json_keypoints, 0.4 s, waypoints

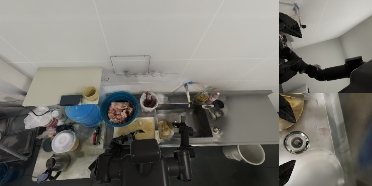R 395 -481 74, 42 -9 -90, -22 -98 0, 95. L 209 -37 492, 3 -92 40, -95 -16 -28, 57. Camera 80 26 1596, 45 -2 -89, -4 -100 0
{"right": {"points": [344.5, -470.0, 182.6, 407.7, -425.2, 74.5, 382.3, -537.0, 74.2]}, "left": {"points": [204.9, 73.3, 444.6, 172.5, -42.9, 481.3, 245.8, -30.8, 503.0]}}

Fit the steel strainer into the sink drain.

{"right": {"points": [314.6, -453.4, 268.9, 377.3, -408.7, 160.5, 352.1, -520.4, 160.4]}, "left": {"points": [205.0, 73.2, 444.4, 172.0, -43.1, 481.0, 246.2, -30.7, 503.1]}}
